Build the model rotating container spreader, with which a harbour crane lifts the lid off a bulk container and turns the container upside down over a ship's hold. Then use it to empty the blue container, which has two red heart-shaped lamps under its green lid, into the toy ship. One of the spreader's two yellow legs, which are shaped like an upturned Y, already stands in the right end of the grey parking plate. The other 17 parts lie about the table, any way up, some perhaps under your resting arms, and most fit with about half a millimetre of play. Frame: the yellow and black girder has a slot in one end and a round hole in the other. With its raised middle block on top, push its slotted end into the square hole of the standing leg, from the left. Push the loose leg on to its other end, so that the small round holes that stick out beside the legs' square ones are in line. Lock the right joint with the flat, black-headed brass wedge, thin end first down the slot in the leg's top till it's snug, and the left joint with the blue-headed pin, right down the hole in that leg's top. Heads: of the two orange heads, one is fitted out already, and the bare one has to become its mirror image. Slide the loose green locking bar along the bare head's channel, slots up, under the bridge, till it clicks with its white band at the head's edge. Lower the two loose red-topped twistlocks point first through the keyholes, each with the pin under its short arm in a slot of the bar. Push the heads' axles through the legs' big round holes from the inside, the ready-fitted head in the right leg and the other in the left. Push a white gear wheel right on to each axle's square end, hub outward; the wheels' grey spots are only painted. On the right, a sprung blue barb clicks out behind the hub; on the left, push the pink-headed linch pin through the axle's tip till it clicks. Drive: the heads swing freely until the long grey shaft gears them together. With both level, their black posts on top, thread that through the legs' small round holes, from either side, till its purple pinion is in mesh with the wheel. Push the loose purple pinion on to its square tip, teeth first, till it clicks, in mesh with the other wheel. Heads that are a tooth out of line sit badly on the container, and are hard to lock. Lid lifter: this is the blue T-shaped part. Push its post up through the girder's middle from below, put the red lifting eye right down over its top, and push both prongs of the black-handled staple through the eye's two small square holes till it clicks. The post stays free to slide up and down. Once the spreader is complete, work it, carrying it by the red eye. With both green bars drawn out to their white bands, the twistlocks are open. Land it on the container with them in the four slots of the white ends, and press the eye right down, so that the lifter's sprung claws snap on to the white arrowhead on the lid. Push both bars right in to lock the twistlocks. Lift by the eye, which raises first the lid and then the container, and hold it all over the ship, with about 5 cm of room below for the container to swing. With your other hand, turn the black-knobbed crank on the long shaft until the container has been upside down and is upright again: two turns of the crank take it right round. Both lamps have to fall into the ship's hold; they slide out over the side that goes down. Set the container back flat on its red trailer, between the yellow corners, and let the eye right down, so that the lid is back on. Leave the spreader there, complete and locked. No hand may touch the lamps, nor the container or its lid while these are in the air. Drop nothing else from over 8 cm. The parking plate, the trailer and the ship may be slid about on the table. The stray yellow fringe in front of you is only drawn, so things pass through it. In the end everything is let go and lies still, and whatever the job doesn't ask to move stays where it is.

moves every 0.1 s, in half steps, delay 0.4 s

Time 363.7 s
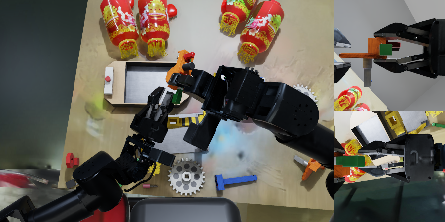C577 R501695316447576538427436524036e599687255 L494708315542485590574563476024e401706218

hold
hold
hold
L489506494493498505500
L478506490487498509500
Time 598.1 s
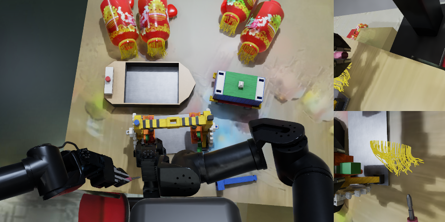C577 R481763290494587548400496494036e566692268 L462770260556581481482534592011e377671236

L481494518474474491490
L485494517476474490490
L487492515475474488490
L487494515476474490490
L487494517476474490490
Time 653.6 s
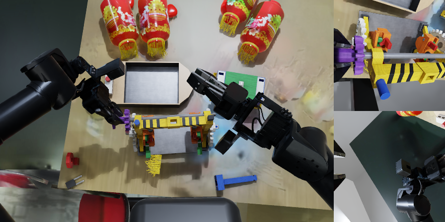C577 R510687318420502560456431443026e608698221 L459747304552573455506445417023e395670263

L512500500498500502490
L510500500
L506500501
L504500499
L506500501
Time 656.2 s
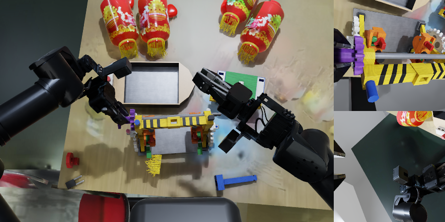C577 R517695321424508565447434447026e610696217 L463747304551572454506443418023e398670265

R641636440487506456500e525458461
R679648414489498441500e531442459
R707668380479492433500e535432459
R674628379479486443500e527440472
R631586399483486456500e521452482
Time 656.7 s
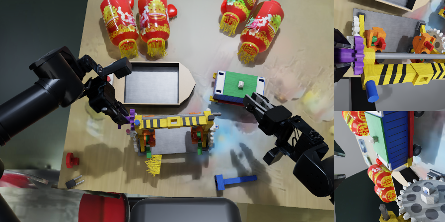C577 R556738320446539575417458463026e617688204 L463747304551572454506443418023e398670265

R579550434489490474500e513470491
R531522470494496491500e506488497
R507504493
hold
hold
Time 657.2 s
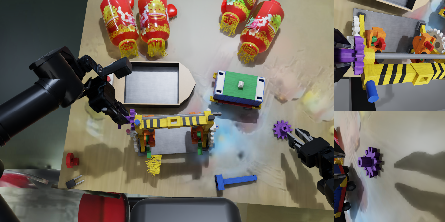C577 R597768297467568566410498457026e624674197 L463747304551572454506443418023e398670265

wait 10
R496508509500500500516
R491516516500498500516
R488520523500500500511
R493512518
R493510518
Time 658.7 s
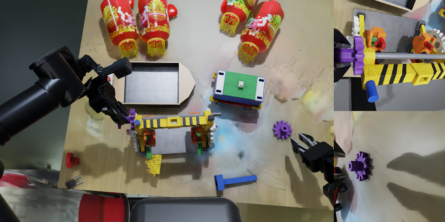C577 R601771293468571563411500455028e624673197 L463747304551572454506443418023e398670265

R491516518
R488520523
R491512518
R493512518
R491518518
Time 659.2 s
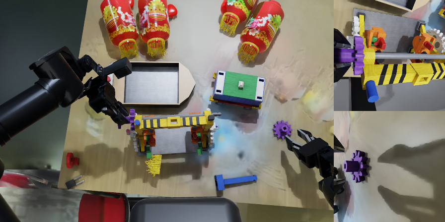C577 R599775297468571563411500455041e622678198 L463747304551572454506443418023e398670265

R491514514
R489514516
R491518518
R491516516
R494508513
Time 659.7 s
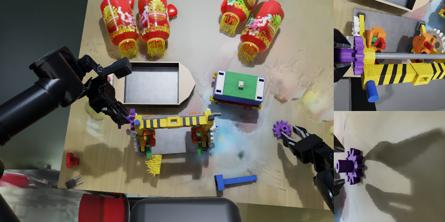C577 R597779300468571563411500455041e620683201 L463747304551572454506443418023e398670265

R494506509
R495508507
R495508507
R497506505500498500460
R496502503500498500460
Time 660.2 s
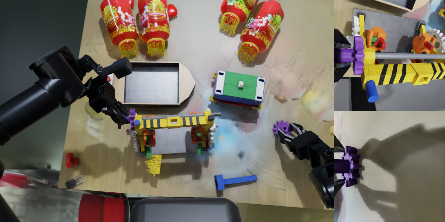C577 R596782304468571563411500455041e617688203 L463747304551572454506443418023e398670265

R498502502500500500471
R498502502500500500479
R498502500500500500479
R498500500500500500479
R498490500
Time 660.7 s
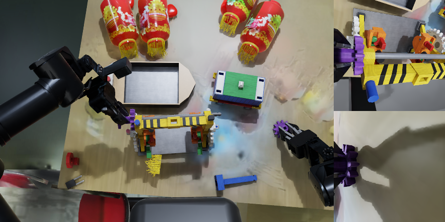C577 R595783305468571563411500455022e616689204 L463747304551572454506443418023e398670265

R498482500
R500474500
R500472500
R500470500
R502478498
R502480498
R502476498
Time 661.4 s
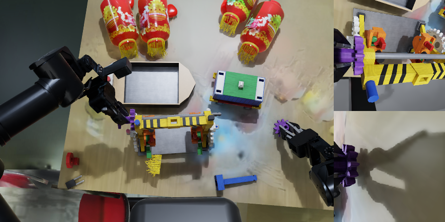C577 R595779305468571563411499455022e618686203 L463747304551572454506443418023e398670265

R500470500
R500478498
R500492498
hold
hold
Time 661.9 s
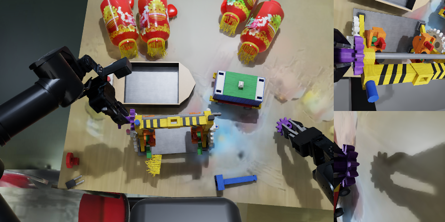C577 R595772305468571563411499455022e621682203 L463747304551572454506443418023e398670265

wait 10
R492498500497504507490
R486494501492508512490
R478488504489510518490
R475482509488512521490
R477484508489510518490
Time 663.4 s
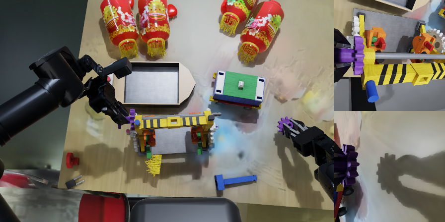C577 R595771305468571563411499455022e622680202 L463747304551572454506443418023e398670265

R477484508489510518490
R475484507488512521490
R477484508489510518490
R480484510489512518490
R477484508488514521490
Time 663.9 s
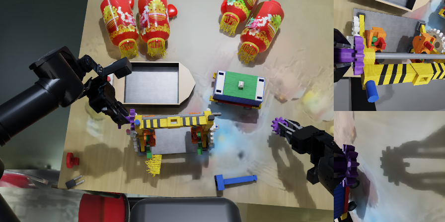C577 R589769305462572558409480465022e621681203 L463747304551572454506443418023e398670265

R481486508489512518490
R481486508489510518490
R479486508488512521490
R482486510489512518490
R479486508489512518490
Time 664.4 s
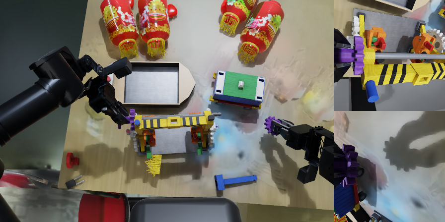C577 R583766305455572554411460478022e620683205 L463747304551572454506443418023e398670265

R477486507488514521490
R481486508489512518490
R481486508489512518490
R479486508488512521490
R481488506489512518490
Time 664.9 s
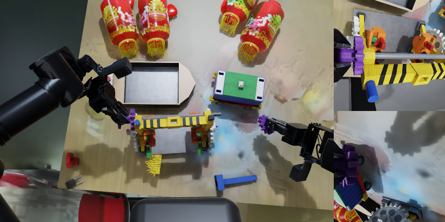C577 R577763306448569550418444493022e618686207 L463747304551572454506443418023e398670265

R481488508489512518490
R477486507486512521490
R479488508487512519490
R479488508489512518490
R476488505488512521490
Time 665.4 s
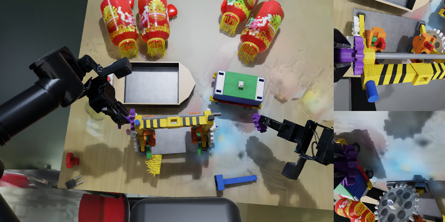C577 R571760307442565548429430508022e616690208 L463747304551572454506443418023e398670265

R481488506489512518490
R481488506487512519490
R476488505486512521490
R478490504489512518490
R476492503487512519490
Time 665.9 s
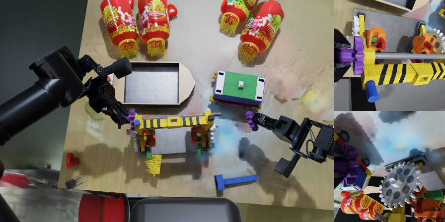C577 R565757307435560547443421523022e613694209 L463747304551572454506443418023e398670265

R476490503486512521490
R480492502487510519490
R480492504487512517490
R478492504487512519490
R475494499489510518490
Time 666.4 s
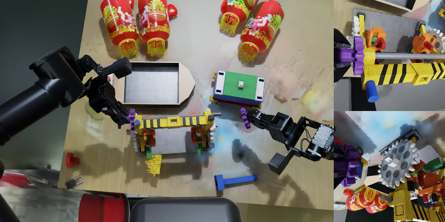C577 R560754308431555548459416536022e610697209 L463747304551572454506443418023e398670265

R485500497492506512490
R487498498492506510490
R488496500490508512490
R484496499491508514490
R485498497492508512490
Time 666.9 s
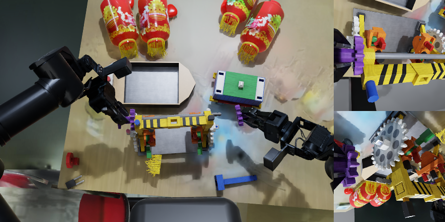C577 R554751309427548549478416549022e606700209 L463747304551572454506443418023e398670265

R489498498495504507490
R491498498495502505490
R492498500495504507490
R488498500497504507490
R489500498497504505490
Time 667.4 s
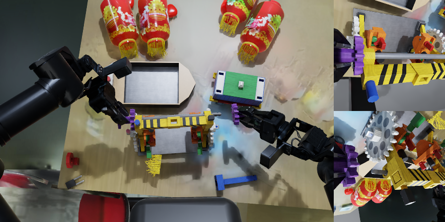C577 R551749310426544550489418556022e604701207 L463747304551572454506443418023e398670265

R489498498497504505490
R491500498497502505490
R494500499
R496502499
R494500501498502502490
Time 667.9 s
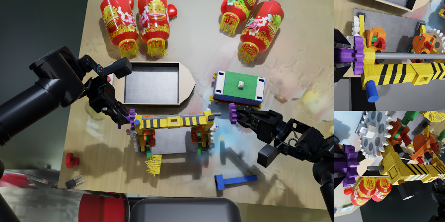C577 R548749310425542551494419558022e603702206 L463747304551572454506443418023e398670265

R494500499
R492500500
R493500497
R493500497
R493502497
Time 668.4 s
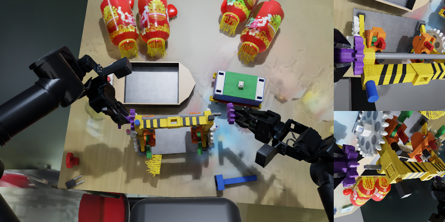C577 R547749310425541551496419559022e602703206 L463747304551572454506443418023e398670265

R493504497
R493504497498502502490
R493502497
R496502499
hold
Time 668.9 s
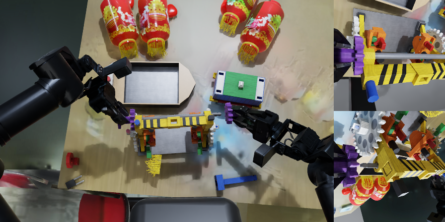C577 R545748310425541551496419559022e602703206 L463747304551572454506443418023e398670265

hold
hold
hold
hold
hold
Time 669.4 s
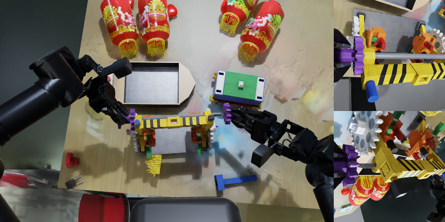C577 R544748310425541552497420560022e601704205 L463747304551572454506443418023e398670265

R498500498
R496498499
R491498498500498498490
R491498498
R494498499
R494498499
R494498499
R494500499
R493502497
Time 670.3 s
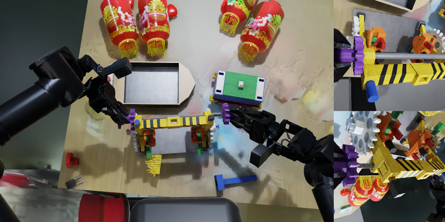C577 R543748310425541551497420560022e601704205 L463747304551572454506443418023e398670265

R491500498
R491500498
R496502499
R496502499
R496500499
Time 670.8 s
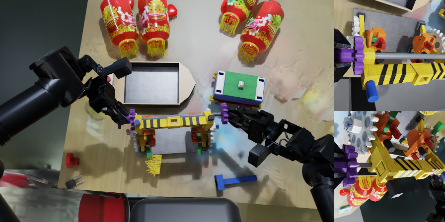C577 R542748310425541551497420560022e600704205 L463747304551572454506443418023e398670265

R496500499
hold
hold
hold
hold
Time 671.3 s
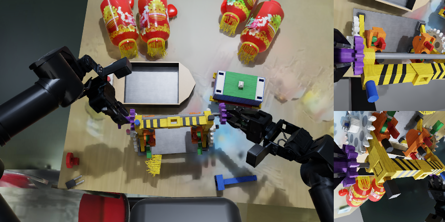C577 R541748310425541551497420560022e600705205 L463747304551572454506443418023e398670265

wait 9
R498500500502500500490
R496500499
R494500499
R494500499
R494500499
R494500499
R494500499
hold
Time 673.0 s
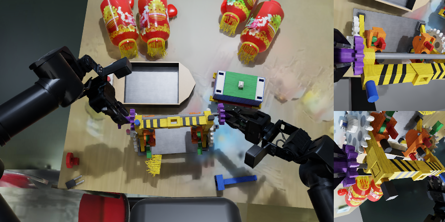C577 R540748309425541551496420559022e599705204 L463747304551573454506443418023e398670265

R496500501
R496500499
R494500499
R494500499
R494500499
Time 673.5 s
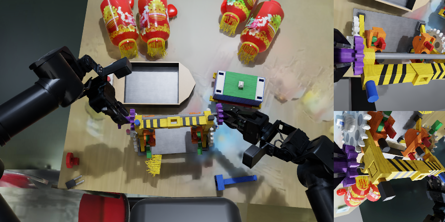C577 R538748309425541551496419559022e599705204 L463747304551573454506443418023e398670265

R496500499
hold
hold
hold
hold
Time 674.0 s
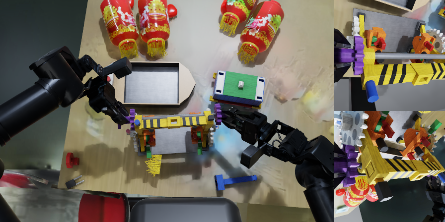C577 R537748309425541551496419559022e598706204 L463747304551573454506443418023e398670265

R498500500
R496500499
R492500500
R492500500
R492500500
R492500500
R492500500
R494500499
R496500499
